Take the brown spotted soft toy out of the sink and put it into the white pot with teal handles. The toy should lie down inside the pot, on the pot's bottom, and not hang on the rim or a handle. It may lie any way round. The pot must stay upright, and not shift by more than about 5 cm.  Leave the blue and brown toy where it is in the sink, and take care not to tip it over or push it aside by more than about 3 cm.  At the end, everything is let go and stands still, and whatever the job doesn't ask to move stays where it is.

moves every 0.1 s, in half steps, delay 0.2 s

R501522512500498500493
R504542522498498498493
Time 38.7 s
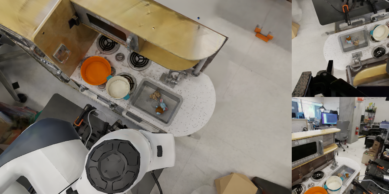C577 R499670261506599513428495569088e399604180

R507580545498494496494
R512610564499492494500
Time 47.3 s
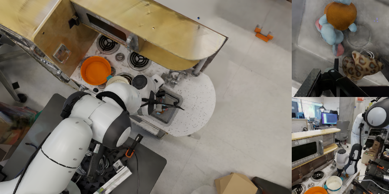C577 R516839332523597504403522510071e466684278

R500494502
R500494502
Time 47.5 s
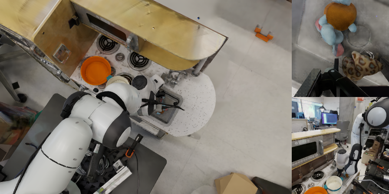C577 R516839332523597505403522510071e466684278

hold
hold
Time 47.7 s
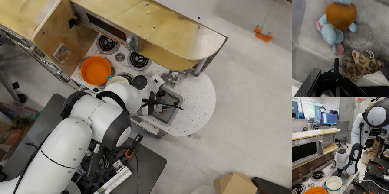C577 R516838333523597505403522510071e466683278

hold
hold
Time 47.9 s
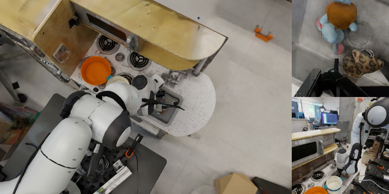C577 R516838333523597505403522510071e466683278

hold
R500502502500500498460
R500502502500500498460
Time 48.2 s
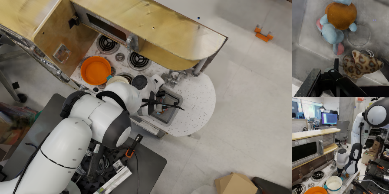C577 R516838332523597505403522510071e466683278

R500502500500500498460
R500502500500500500460
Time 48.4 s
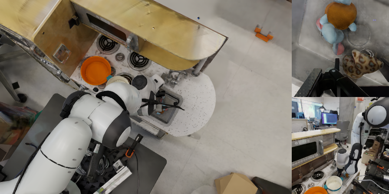C577 R516838333523597505403522510058e466683279

R500502500500500500460
R498502500500502500460
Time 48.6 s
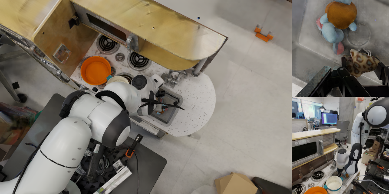C577 R516837333523597505403523509042e466683279

R490492495500502500460
R483482490500502502463
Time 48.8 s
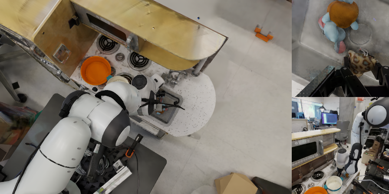C577 R517837333524597505403523509037e466683279

R475448489500502502463
R469416487500502502464
